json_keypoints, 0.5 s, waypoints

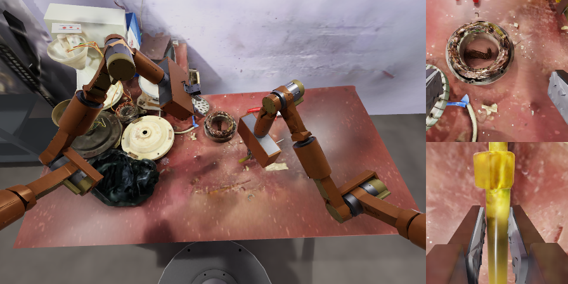R 517 -133 59, -1 1 -100, -88 -47 0, 11. L 615 48 213, 11 -54 -83, -98 -18 -1, 59. Base. Head 0 62. Camera 212 2 722, 48 0 -88, 0 -100 0
{"right": {"points": [518.0, -133.9, 179.0, 530.7, -125.5, 59.0, 503.1, -140.2, 59.1]}, "left": {"points": [602.1, 113.6, 312.5, 575.9, 41.2, 212.3, 653.8, 55.5, 213.0]}, "base": [0.0, 0.0, 0.000], "head": [0.000, 1.082]}

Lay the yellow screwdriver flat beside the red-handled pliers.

{"right": {"points": [609.7, -191.1, 175.4, 618.5, -188.3, 55.3, 598.7, -191.4, 55.5]}, "left": {"points": [601.8, 113.5, 312.5, 576.1, 41.1, 212.3, 653.7, 55.5, 213.0]}, "base": [-0.1, -0.1, -0.001]}
